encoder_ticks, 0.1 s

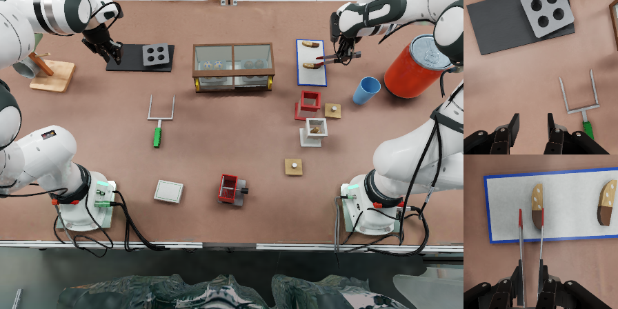R joints -9 22 15 -121 -5 141 -78, 574 -470 90, -1 4 -100, 100 -7 -1, 32. L joints 34 -22 -49 -141 -19 123 14, 427 415 241, 0 0 -100, -25 -97 0, 41. Camera -234 -27 1034, 36 1 -93, 1 -100 -1
1940,2301,2213,673,1995,3656,1163,32,2440,1799,1492,447,1831,3450,2209,41

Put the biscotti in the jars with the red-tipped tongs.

1938,2308,2214,680,2000,3658,1157,32,2440,1799,1492,447,1831,3450,2209,40
